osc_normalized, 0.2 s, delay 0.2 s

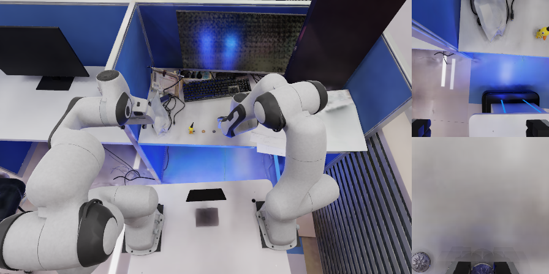R 476 -160 25, 0 0 -100, -1 -100 0, 17. L 319 314 327, -5 0 -100, 0 -100 0, 77. Camera -186 16 1115, 49 -1 -87, -3 -100 -1

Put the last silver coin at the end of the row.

[-0.003, 0.001, 0.002, 0.000, 0.000, 0.000, 0.66, 0.000, 0.000, 0.000, 0.000, 0.000, 0.000, -0.99]
